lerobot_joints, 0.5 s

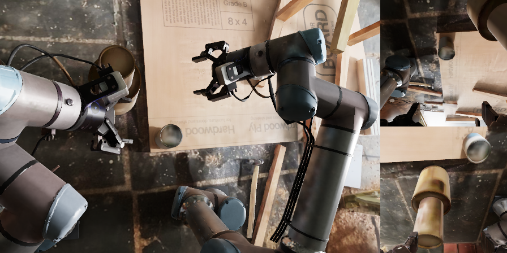R joints 75 -101 88 -65 -52 -109, 419 -112 444, 0 64 -77, -100 0 0, 87. L joints 49 -118 101 -101 -119 42, 285 65 502, 0 -65 -76, 100 0 0, 88. Camera 185 97 1118, 14 -27 -95, -3 -96 27
{"right_j1.pos": 74.6, "right_j2.pos": -101.2, "right_j3.pos": 88.3, "right_j4.pos": -64.9, "right_j5.pos": -52.3, "right_j6.pos": -108.8, "right_grip.pos": 99, "left_j1.pos": 49.1, "left_j2.pos": -118.0, "left_j3.pos": 100.9, "left_j4.pos": -101.4, "left_j5.pos": -118.9, "left_j6.pos": 42.4, "left_grip.pos": 100}

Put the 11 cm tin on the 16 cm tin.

{"right_j1.pos": 63.8, "right_j2.pos": -110.0, "right_j3.pos": 121.0, "right_j4.pos": -81.3, "right_j5.pos": -55.4, "right_j6.pos": -121.7, "right_grip.pos": 100, "left_j1.pos": 49.1, "left_j2.pos": -118.0, "left_j3.pos": 100.9, "left_j4.pos": -101.4, "left_j5.pos": -118.9, "left_j6.pos": 42.3, "left_grip.pos": 100}
